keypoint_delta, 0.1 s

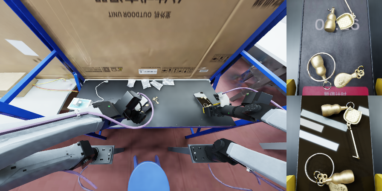R 437 477 215, -17 81 56, 96 0 29, 75. L -27 466 185, 36 84 40, 72 2 -69, 77. Camera 528, 1 84 54, 100 -1 0

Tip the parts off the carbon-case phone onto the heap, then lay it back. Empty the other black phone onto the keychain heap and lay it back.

R500500500515500504485500495 L503505498473512492500514470
